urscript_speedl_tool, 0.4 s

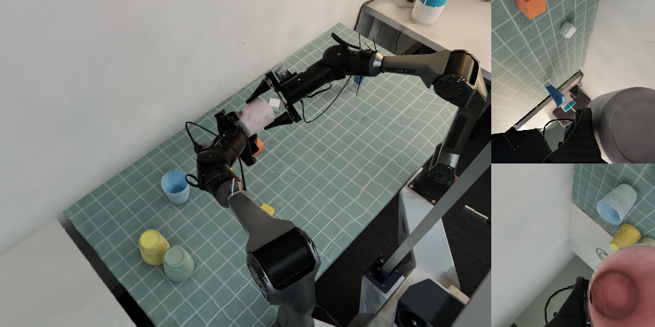R 39 743 626, -83 44 -35, 56 67 -48, 73. L 0 743 583, 29 43 86, -53 -67 51, 61. Camera 985, 0 84 54, 100 0 0

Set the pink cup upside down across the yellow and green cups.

speedl(in_tool([0.001, -0.002, -0.001, 0.00, 0.01, 0.00]), a=5) # right
rq_move(78) # right
speedl(in_tool([0.000, -0.002, 0.001, 0.00, 0.00, 0.00]), a=5) # left
rq_move(119) # left
